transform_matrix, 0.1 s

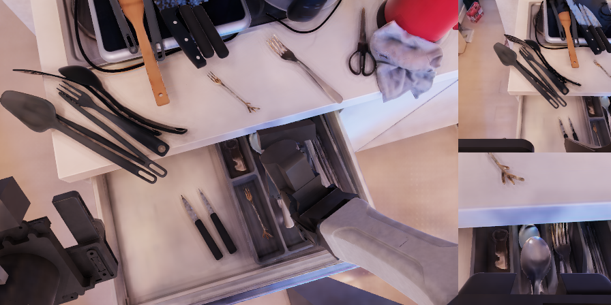R 390 -91 114, 62 -3 -78, -4 -100 1, 9. L 335 218 395, 71 3 -70, 4 -100 0, 74. Camera 287 39 792, 25 -6 -97, -25 -97 0
right matrix: 0.783 -0.041 0.621 0.390 -0.027 -0.999 -0.032 -0.091 0.622 0.008 -0.783 0.114; gripper: 0.009
left matrix: 0.699 0.039 0.715 0.335 0.024 -0.999 0.031 0.218 0.715 -0.004 -0.699 0.395; gripper: 0.074

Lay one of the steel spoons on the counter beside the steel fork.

right matrix: 0.771 -0.033 0.637 0.390 -0.023 -0.999 -0.024 -0.092 0.637 0.004 -0.771 0.126; gripper: 0.000
left matrix: 0.699 0.039 0.714 0.335 0.024 -0.999 0.031 0.218 0.714 -0.005 -0.700 0.395
